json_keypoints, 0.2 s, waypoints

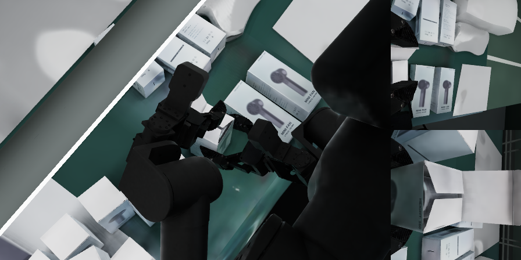R 274 6 103, 86 10 -50, 12 -99 0, 71. L 302 5 281, 7 -70 -71, -99 -11 0, 52. Camera 87 313 1254, 19 -24 -95, -79 -61 0
{"right": {"points": [170.7, -6.0, 162.6, 268.8, 51.2, 102.9, 279.5, -38.9, 103.1]}, "left": {"points": [293.2, 88.9, 366.4, 266.0, 0.9, 281.4, 337.9, 8.8, 281.1]}}

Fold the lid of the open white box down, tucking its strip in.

{"right": {"points": [170.8, -6.2, 162.6, 269.2, 48.7, 103.0, 279.4, -36.6, 103.2]}, "left": {"points": [309.5, 90.8, 344.4, 279.5, 2.2, 259.1, 359.8, 11.6, 259.4]}}
